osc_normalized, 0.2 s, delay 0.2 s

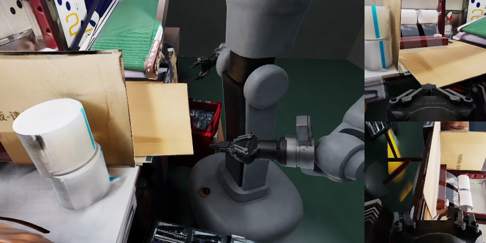R 102 -321 38, 90 40 -19, 17 8 98, 66. L 232 228 66, 72 -64 -27, -66 -75 2, 0. Camera 442 635 470, -24 -78 -58, -96 29 0

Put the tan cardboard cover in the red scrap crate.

[0.000, 0.000, 0.000, 0.000, 0.000, 0.000, -0.30, -0.028, -0.049, -0.047, -0.024, -0.036, -0.045, 1.00]
